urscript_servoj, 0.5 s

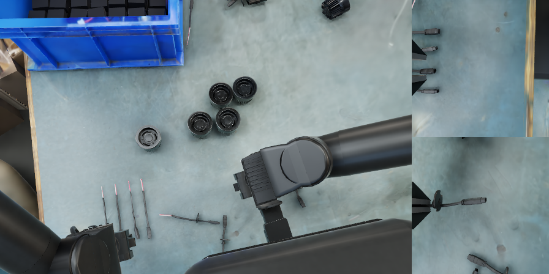R joints -54 -34 109 -103 54 -7 63, 258 -74 53, 10 1 -100, -12 99 0, 3. L joints -90 24 -174 -129 -31 41 -24, 184 236 64, 10 0 -99, -3 100 0, 19. Camera 164 47 955, 24 -5 -97, -19 -98 0
servoj([-0.9490, -0.5889, 1.9021, -1.7977, 0.9432, -0.1167, 1.0980]) # right
rq_move(248) # right
servoj([-1.5710, 0.4143, -3.0374, -2.2578, -0.5452, 0.7103, -0.4258]) # left
rq_move(210) # left

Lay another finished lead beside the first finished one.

servoj([-0.8949, -0.7943, 1.9114, -1.8237, 1.0232, -0.0166, 0.9652]) # right
rq_move(255) # right
rq_move(207) # left
